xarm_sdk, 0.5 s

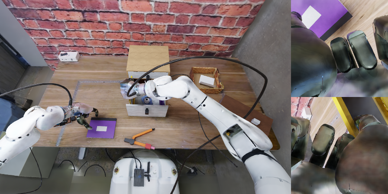R 601 88 175, 50 3 -87, -1 -100 -4, 5, tips 45 -153 233, 44 -166 234, 32 -140 150, 53 -143 143, 67 -149 120. L 439 304 85, -25 -16 -96, 97 -7 -24, 73, tips -15 126 242, -15 213 239, 4 149 142, 22 154 133, 41 162 118. Camera 148 3 833, 52 0 -85, 1 -100 0
right.set_servo_cartesian([601.0, 88.1, 175.1, -177.6, -29.7, -1.6])
right.set_gripper_position(48)
right.move_thumb(44.7, -152.9, 233.3)
right.move_index(44.4, -166.5, 234.3)
right.move_middle(31.6, -140.0, 149.7)
right.move_ring(53.2, -143.5, 142.6)
right.move_little(67.0, -149.1, 119.7)
left.set_servo_cartesian([439.0, 303.9, 85.3, -166.1, 9.9, 88.2])
left.set_gripper_position(651)
left.move_thumb(-14.8, 126.2, 242.0)
left.move_index(-15.1, 212.7, 239.3)
left.move_middle(4.0, 149.4, 142.2)
left.move_ring(22.1, 153.6, 132.6)
left.move_little(41.0, 161.7, 117.7)

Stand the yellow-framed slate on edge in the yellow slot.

right.set_servo_cartesian([592.0, 86.3, 159.9, -177.9, -25.7, -1.6])
right.set_gripper_position(0)
right.move_index(44.4, -166.4, 234.3)
left.set_servo_cartesian([439.0, 303.9, 85.6, -166.1, 9.9, 88.2])
left.set_gripper_position(673)
left.move_thumb(-14.6, 126.9, 242.0)
left.move_index(-14.9, 212.1, 239.3)
